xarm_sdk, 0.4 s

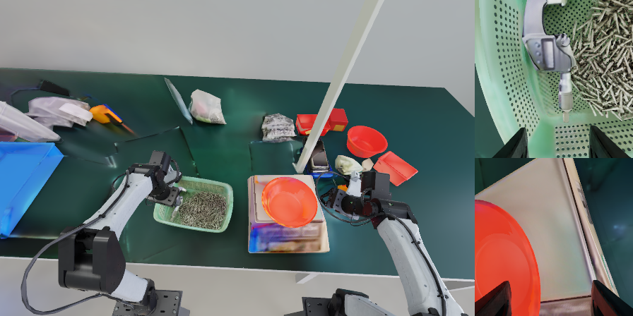R 309 -292 200, 53 26 -81, -18 -90 -40, 57. L 317 295 130, 17 1 -98, -22 -98 -5, 45. Camera -49 36 865, 63 0 -78, 4 -100 3
right.set_servo_cartesian([309.2, -291.7, 200.3, -153.5, -25.7, -23.5])
right.set_gripper_position(494)
left.set_servo_cartesian([317.4, 294.9, 130.1, -177.1, -9.6, -13.0])
left.set_gripper_position(389)

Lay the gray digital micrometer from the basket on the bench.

right.set_servo_cartesian([308.8, -277.8, 197.0, -148.6, -23.2, -27.3])
right.set_gripper_position(485)
left.set_servo_cartesian([320.8, 290.7, 112.9, -176.0, -7.7, -13.6])
left.set_gripper_position(384)
